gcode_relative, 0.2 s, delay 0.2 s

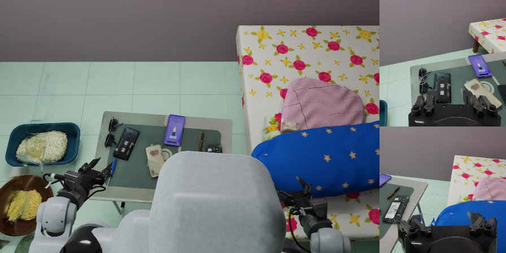R 295 -329 208, 78 20 -59, 26 -96 2, 88. L 320 308 203, 76 -18 -62, -23 -97 0, 47. Camera -39 -3 1274, 44 2 -90, 6 -100 1

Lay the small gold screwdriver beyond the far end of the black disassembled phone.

T2 G91 G1 X7.0 Y-13.8 Z-3.3 A0.0 B1.6 C0.4 S32.0
